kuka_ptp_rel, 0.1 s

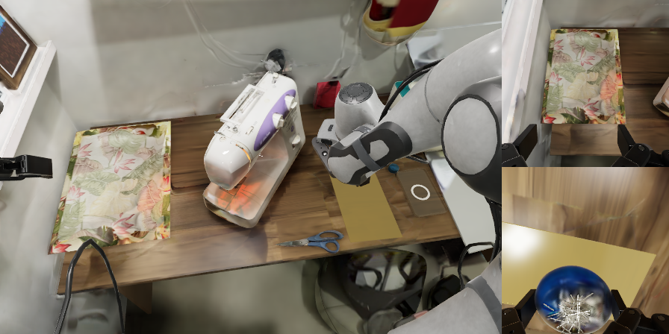R joints 0 13 -3 -139 -31 153 -78, 499 -355 75, 6 -24 -97, 98 21 1, 81. L joints 5 -63 6 -161 2 127 6, 353 365 404, 49 0 -87, 2 -100 1, 88. Camera -7 2 867, 58 -6 -81, -12 -99 -1

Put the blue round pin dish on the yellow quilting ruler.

R: PTP_REL {A1 -0.94, A2 1.93, A3 0.00, A4 1.71, A5 0.13, A6 0.44, A7 -0.74}
R: GRIP(40.6)
